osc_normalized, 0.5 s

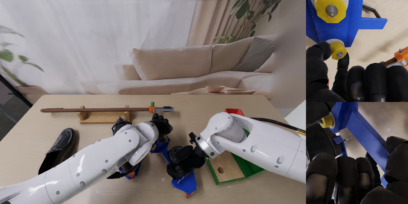R 342 -87 76, 17 10 -98, 45 -89 -1, 26, tips -11 -131 202, 8 -165 202, -4 -124 119, -5 -129 104, 21 -117 96. L 453 -61 91, -15 -37 -92, 97 -25 -6, 21, tips -15 143 202, 7 164 190, -4 128 108, 4 136 94, 15 128 80. Camera 161 -10 622, 70 1 -72, 0 -100 -1

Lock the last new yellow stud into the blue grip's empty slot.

[0.000, 0.000, 0.000, 0.000, 0.000, 0.000, 1.00, 0.000, 0.000, 0.000, 0.000, 0.000, 0.000, 0.000, 0.000, 0.000, 0.000, 0.000, 0.000, 0.000, 0.000, 0.000, -0.009, -0.016, 0.003, 0.149, -0.064, -0.009, 1.00, 0.000, 0.000, 0.000, 0.000, 0.000, 0.000, 0.000, 0.000, 0.000, 0.000, 0.000, 0.000, 0.000, 0.000, 0.000]
